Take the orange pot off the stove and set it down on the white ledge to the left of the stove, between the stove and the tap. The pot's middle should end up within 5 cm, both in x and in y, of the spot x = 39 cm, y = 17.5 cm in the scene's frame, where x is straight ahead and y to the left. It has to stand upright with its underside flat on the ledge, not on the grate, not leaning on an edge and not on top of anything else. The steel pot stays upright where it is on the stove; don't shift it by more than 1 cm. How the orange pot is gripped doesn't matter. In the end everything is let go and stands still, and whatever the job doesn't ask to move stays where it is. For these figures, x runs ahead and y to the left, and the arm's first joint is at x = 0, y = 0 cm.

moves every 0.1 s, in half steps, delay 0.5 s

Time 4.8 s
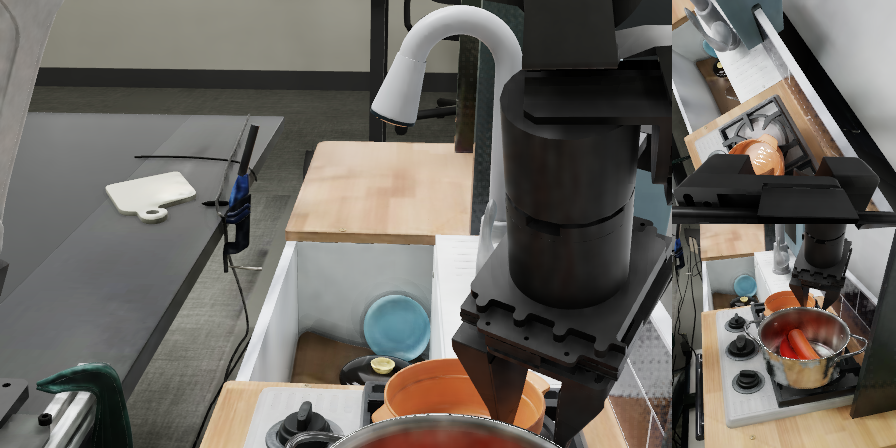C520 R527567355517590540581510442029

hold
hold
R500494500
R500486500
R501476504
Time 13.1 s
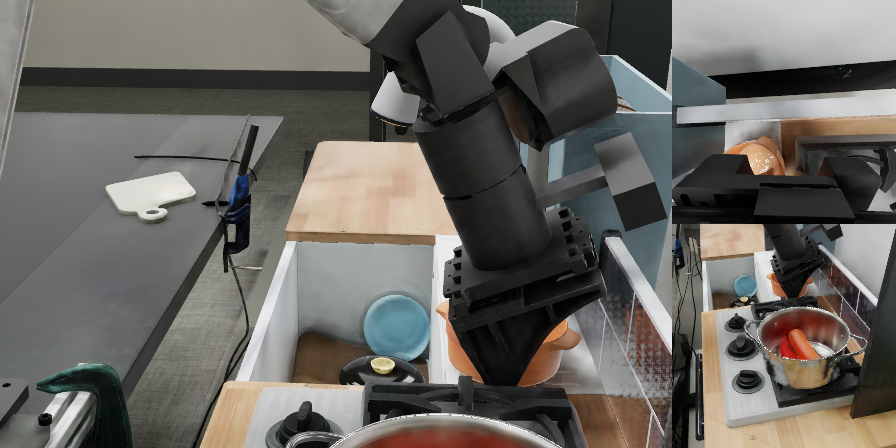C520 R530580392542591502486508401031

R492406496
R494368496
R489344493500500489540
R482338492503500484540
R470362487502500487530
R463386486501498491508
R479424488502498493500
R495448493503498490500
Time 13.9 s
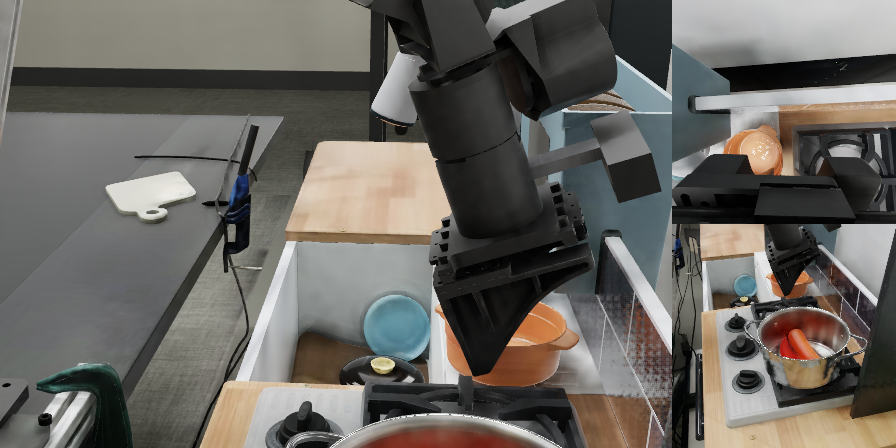C520 R526571391536593500485506401037

R512460498504500488500
R520462501504500486500
R524460502505500483500
R527460503505500483500
R525462504505500483500
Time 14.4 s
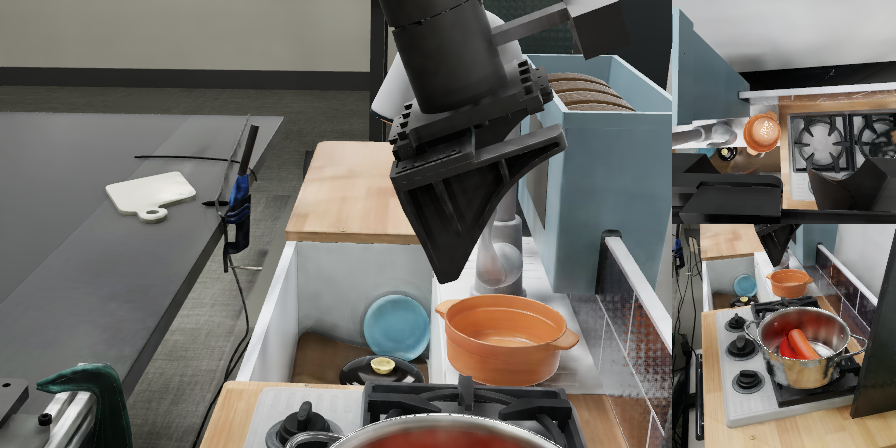C520 R519553389537593500485506401073

R520470503504498486500
R514482504503498490500
R512494504502498495500
R510500505
R508502504
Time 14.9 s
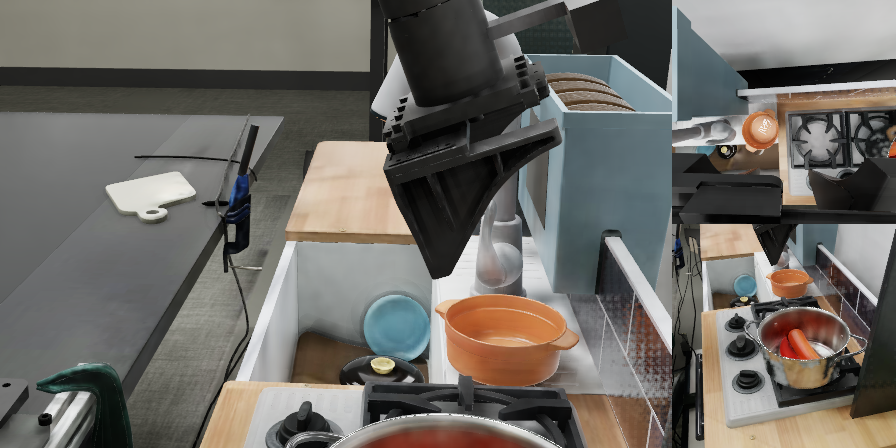C520 R519551389537593500485506401073

R505502502
R503504503
R501504502
R499504503
R498504501
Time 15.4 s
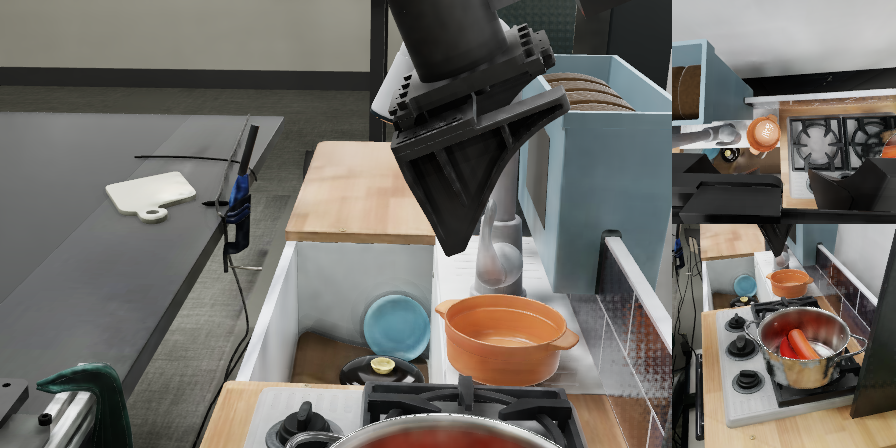C520 R521548388542591501486507401073

R498504501
R498504501
R498504501
R498504501
R498504501
R498504501
R498504501
hold
R500504500
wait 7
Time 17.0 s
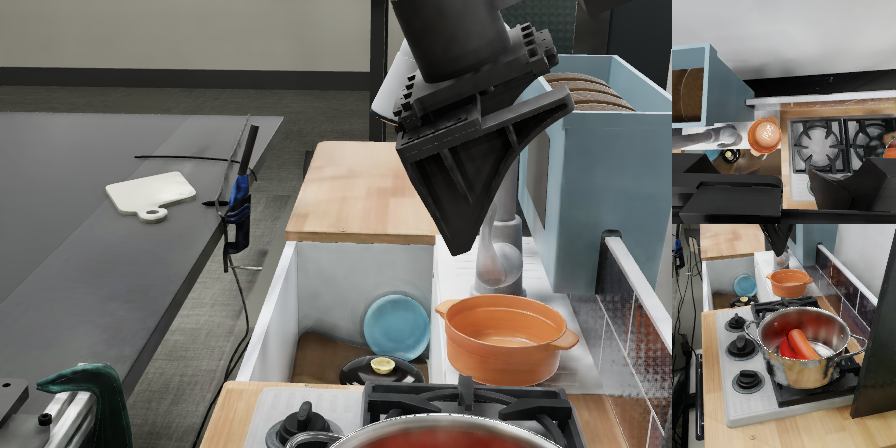C520 R521548389543590501486508401073

done
